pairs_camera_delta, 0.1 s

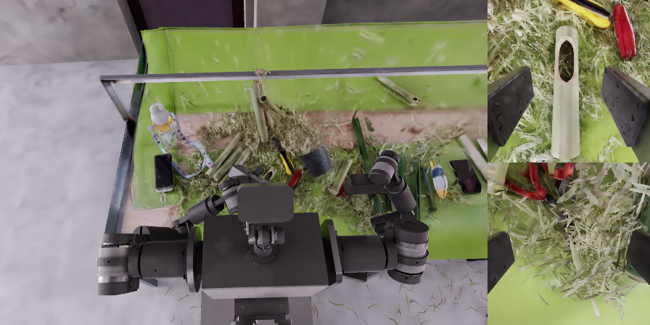R 460 139 1206, 1 50 86, 100 -3 1, 86. L 73 64 1229, 41 -2 91, 80 49 -35, 52. Camera 1203, -1 -48 -88

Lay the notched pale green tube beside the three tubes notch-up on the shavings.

L: position x=-9 y=-9 z=-15 rotation rx=-2.3 ry=-0.1 rz=+0.2 grip=+1
